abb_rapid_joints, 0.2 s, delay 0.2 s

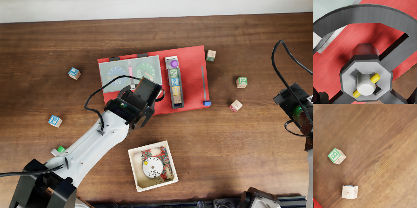R joints -22 63 62 -53 0 32, 270 -359 230, 56 -22 -80, -69 -66 -30, 88. L joints -35 91 62 -37 -19 9, 328 84 110, 48 5 -87, -53 -78 -34, 67. Camera 34 36 895, 36 -2 -93, -4 -100 1
T_ROB_R: MoveAbsJ [-21.7,62.5,62.3,-53.4,0.0,32.3], vmax, fine, tool0;
T_ROB_R: g_MoveTo 87.7;
T_ROB_L: MoveAbsJ [-35.1,91.2,62.4,-37.4,-19.2,9.4], vmax, fine, tool0;
T_ROB_L: g_MoveTo 66.7;

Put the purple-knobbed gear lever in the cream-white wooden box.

T_ROB_R: g_MoveTo 88.1;
T_ROB_L: MoveAbsJ [-35.3,91.0,62.5,-37.6,-19.8,9.2], vmax, fine, tool0;
T_ROB_L: g_MoveTo 67.5;
